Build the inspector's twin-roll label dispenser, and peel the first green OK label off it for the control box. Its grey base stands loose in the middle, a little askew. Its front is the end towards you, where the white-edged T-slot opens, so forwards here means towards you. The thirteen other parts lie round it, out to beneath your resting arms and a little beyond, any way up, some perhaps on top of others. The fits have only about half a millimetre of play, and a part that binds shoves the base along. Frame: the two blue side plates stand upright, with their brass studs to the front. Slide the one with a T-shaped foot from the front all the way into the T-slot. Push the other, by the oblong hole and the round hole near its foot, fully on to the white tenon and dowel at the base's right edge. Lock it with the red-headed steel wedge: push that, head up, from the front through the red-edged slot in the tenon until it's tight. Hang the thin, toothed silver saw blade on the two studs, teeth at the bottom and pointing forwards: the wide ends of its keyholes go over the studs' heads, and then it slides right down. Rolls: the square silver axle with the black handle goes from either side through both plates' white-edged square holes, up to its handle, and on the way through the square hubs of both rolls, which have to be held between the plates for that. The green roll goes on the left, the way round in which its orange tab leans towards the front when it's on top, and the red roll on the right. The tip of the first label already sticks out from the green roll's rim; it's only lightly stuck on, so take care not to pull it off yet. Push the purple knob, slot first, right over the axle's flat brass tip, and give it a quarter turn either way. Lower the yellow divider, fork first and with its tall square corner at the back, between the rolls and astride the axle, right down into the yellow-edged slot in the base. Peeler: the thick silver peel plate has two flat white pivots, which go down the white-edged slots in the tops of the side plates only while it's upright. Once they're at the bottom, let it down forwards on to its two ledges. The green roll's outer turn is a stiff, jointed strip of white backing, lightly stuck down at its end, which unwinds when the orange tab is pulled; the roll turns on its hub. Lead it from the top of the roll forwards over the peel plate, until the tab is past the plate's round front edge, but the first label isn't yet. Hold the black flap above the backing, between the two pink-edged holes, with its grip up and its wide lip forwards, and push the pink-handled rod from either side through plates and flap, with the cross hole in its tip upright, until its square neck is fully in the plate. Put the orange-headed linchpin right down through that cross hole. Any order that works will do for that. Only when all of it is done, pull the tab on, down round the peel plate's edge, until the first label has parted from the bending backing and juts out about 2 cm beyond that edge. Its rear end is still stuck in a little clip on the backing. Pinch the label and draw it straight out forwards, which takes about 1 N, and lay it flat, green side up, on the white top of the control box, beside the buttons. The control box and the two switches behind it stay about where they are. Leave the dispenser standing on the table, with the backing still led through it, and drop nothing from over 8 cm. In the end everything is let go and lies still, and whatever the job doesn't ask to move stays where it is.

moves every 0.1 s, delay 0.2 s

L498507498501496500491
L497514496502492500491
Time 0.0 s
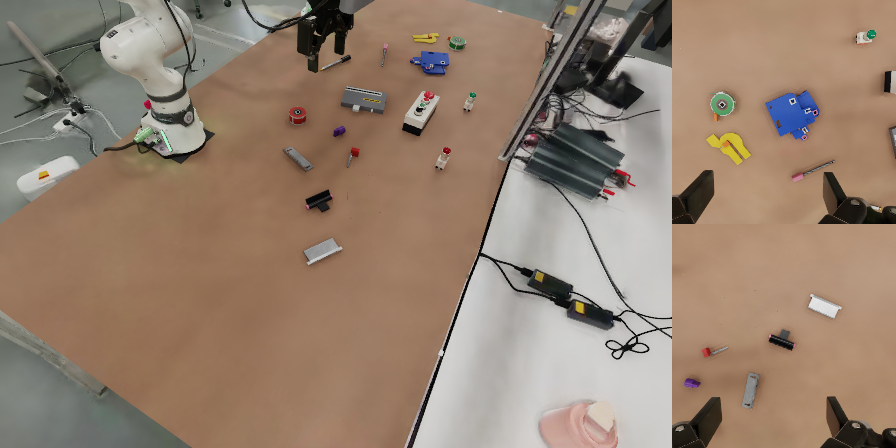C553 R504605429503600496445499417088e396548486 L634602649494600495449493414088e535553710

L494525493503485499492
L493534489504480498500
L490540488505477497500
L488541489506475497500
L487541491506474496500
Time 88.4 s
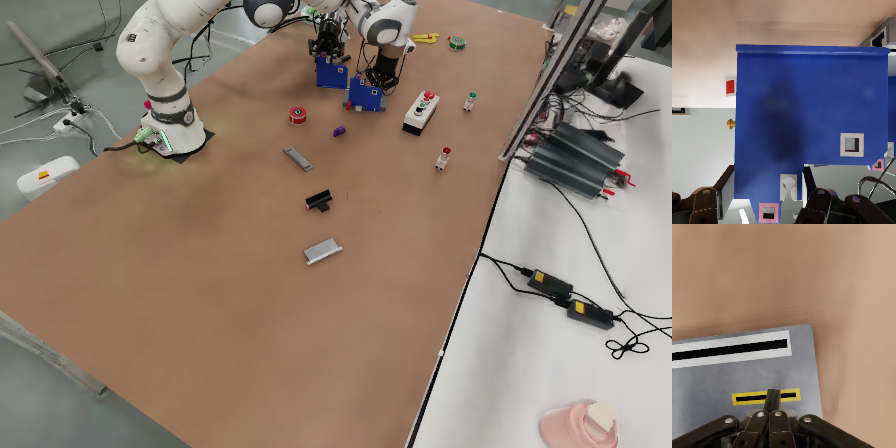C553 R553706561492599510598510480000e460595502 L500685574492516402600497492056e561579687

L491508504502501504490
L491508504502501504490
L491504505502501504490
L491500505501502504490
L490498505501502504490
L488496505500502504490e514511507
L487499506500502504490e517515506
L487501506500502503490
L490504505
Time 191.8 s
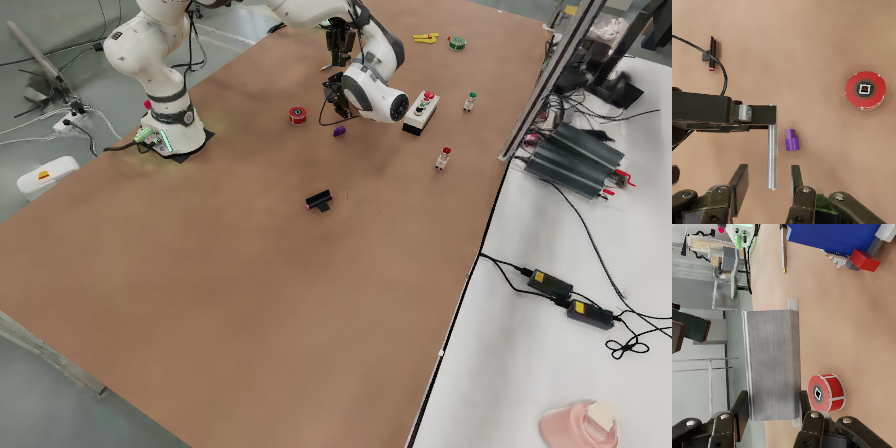C553 R506676515450543575531590469045e446576472 L513661527501588452449542576039e496567670

R499502499
hold
hold
hold
hold
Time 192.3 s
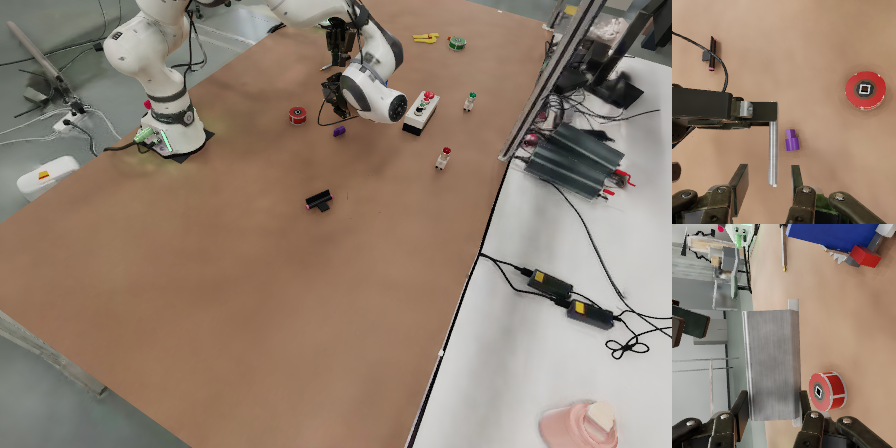C553 R505677515451543576531590469045e446575472 L513661527501588452449542576039e496567670

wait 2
L501507497499499499500
L502514493497498499500
L502520490497498499500
L502525487
L503527483
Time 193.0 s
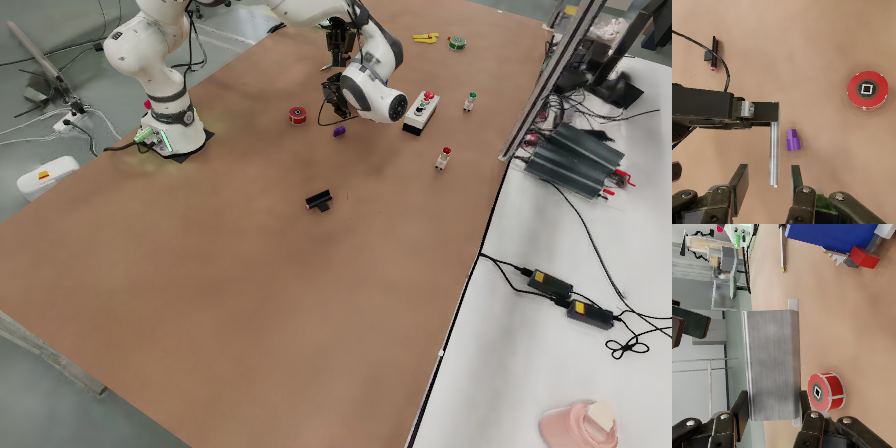C553 R505677515451543575531590469045e446575472 L513663527501587450448543574039e496568669

L504526481
L504521481
L503517479
L502515479
L502513480
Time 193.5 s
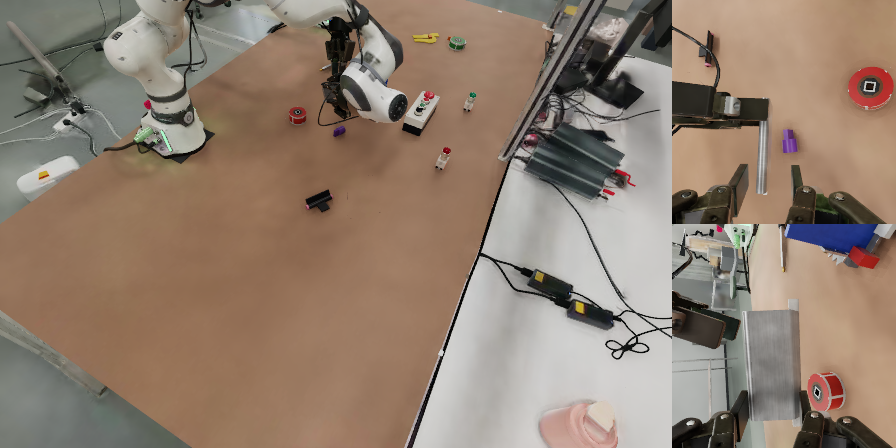C553 R505677515451543575531590469045e446575473 L513669526502587451448543574039e496570667

L502514480
L503515480
L503513481
L502513481
L502512482
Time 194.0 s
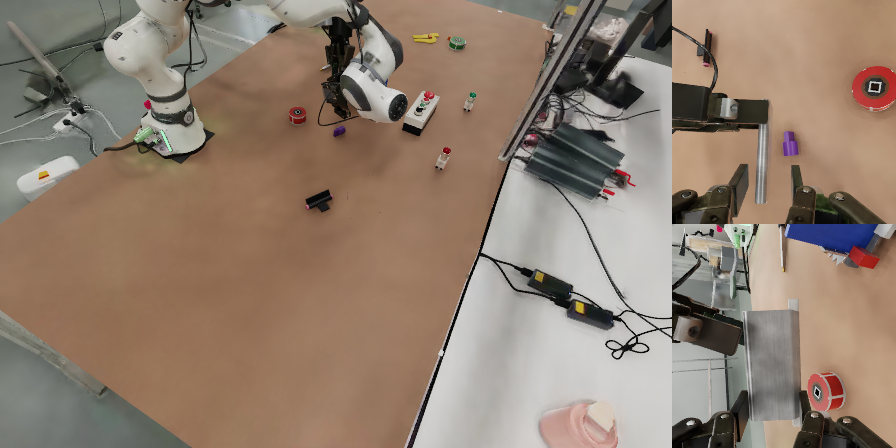C553 R505677515451543575531590469045e446575473 L514672525502587451448543574039e496572665

L502511483
L502509484
L502508485
L502508485
L501508486
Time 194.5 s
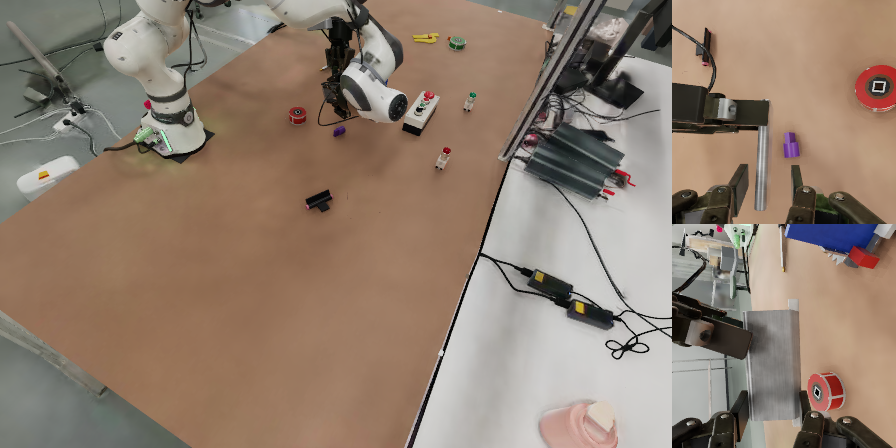C553 R505677515451543575531590469045e446575473 L514673524502587450448543574039e496574663

L501507487
L501504489
L500500493
L500498496
L499496500
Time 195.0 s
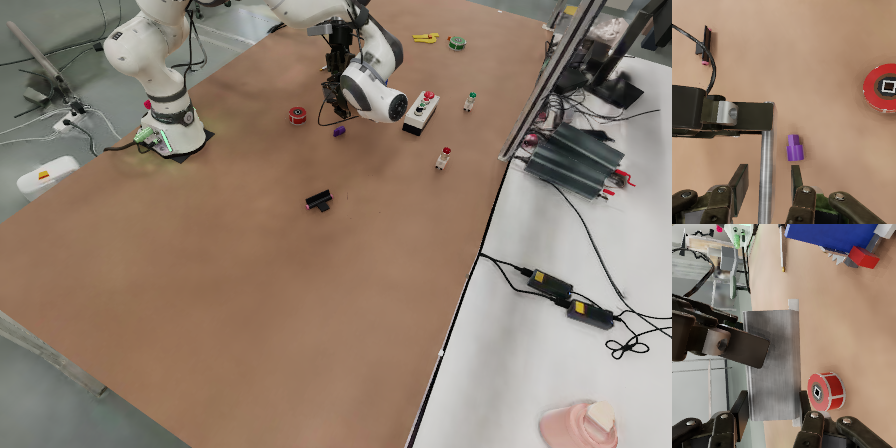C553 R505677515451543575531590469045e446575473 L514676520503587450449544574039e495577661

L499497502
L500498504
L500499504
L500499504
L500499504
L500499504
L499499504
L499499504
L499499504
L499500505
L499500505
L499499504
L498499503
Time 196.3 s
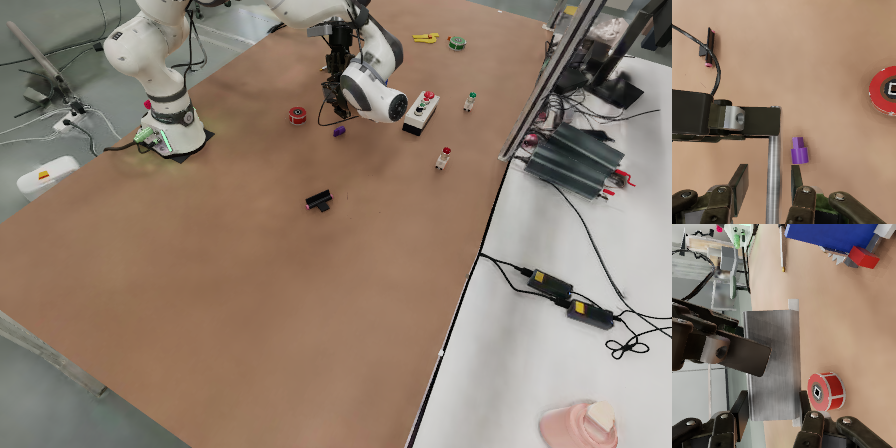C553 R505677515451543575531590469045e446575473 L514675520503586450449544573039e496577661

L498499502
L498500501
hold
hold
hold
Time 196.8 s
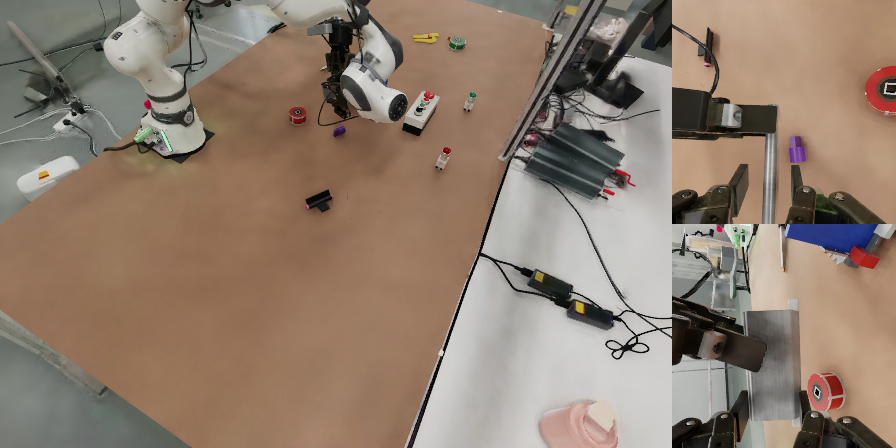C553 R505677515451543575531590469045e446575473 L514675520503586450448544573039e496577661

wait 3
L501500499499500499462
L501500499499500499462
L501500499499500499463
L502500499499500499480
L502500499499500499490
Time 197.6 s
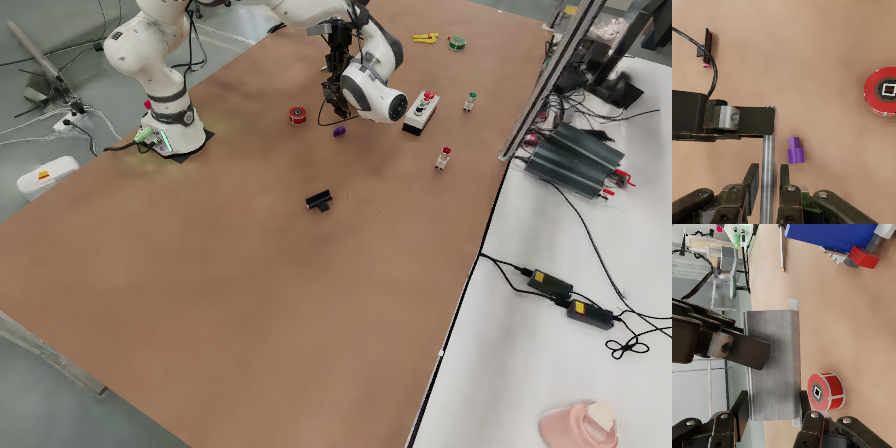C553 R505677515451543575531590469045e446575473 L514675520502586450448544574011e495577661

L502500499499500499490
L502500499499500499490
hold
hold
hold
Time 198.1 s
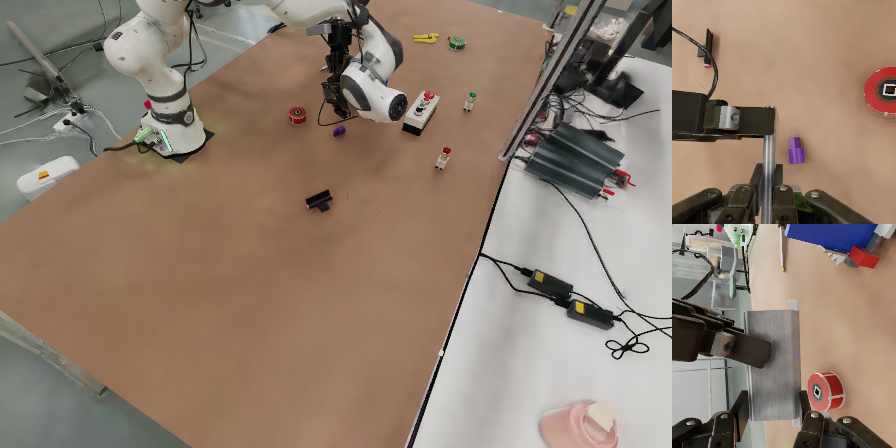C553 R505677515451544575532590469045e446575473 L514675520503586449449545573011e495577661

hold
hold
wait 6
R500500501500500501514
R500500501500500501514
R500500501500500501514
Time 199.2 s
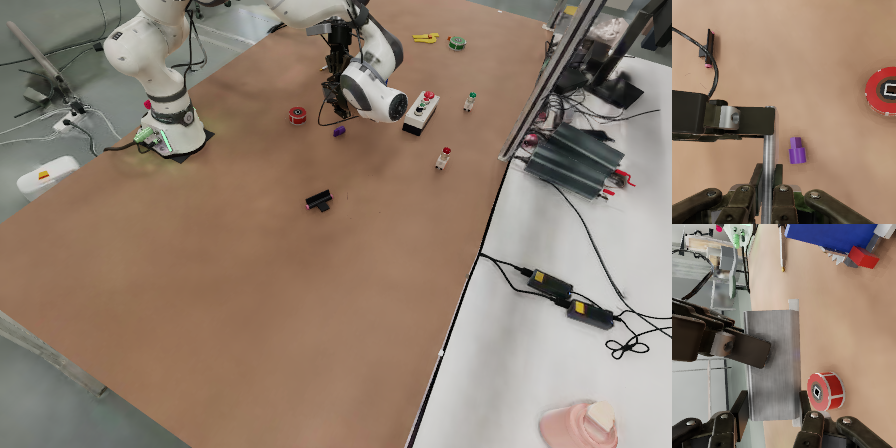C553 R505677515451544575532590469045e446575473 L514675520503586449449545573011e495577661

R500500501500500501509
L497501499
L494500499
L495500499
L496500499
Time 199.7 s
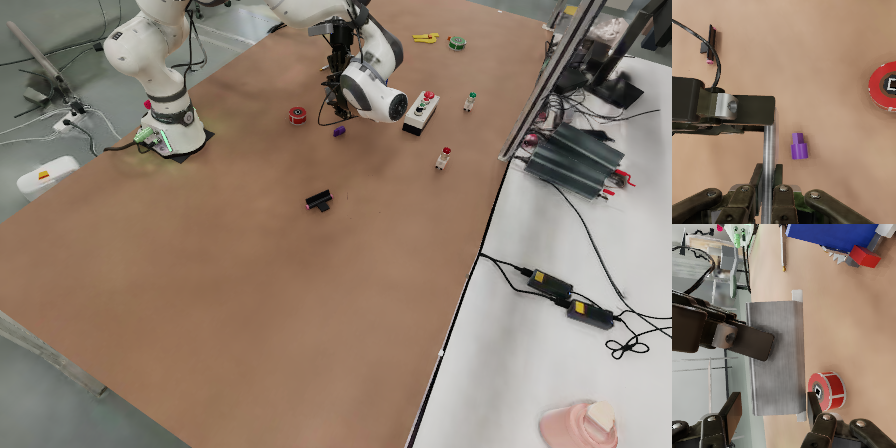C553 R505677515450543575531590469059e446575473 L515675520504586449448545573011e495577661

L497500499
hold
hold
R505497493
R510493486
R515489479
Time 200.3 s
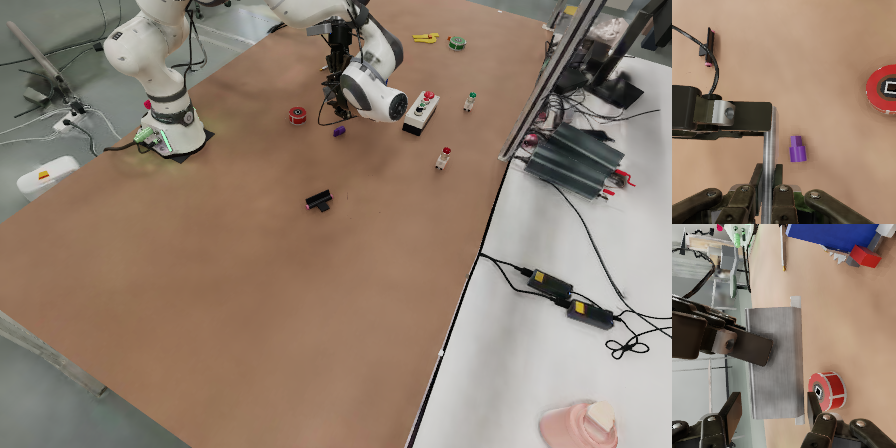C553 R505676515450543575531590469059e446575472 L514675520503586449449545573011e495577661

R518488475
R518490475
R515494480
R513497483
R511499485
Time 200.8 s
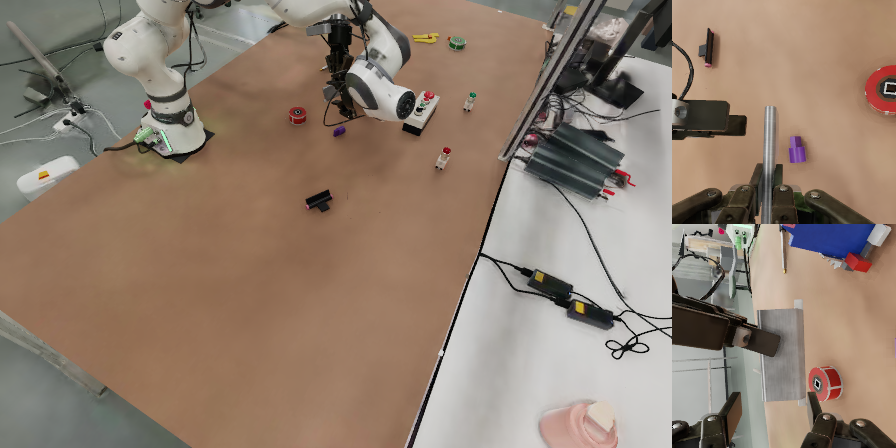C553 R510671508451544575531589468059e447576471 L514675520503586449449545573011e495577661

R510499487
R509499488
R509498488
R508498488
R508497488
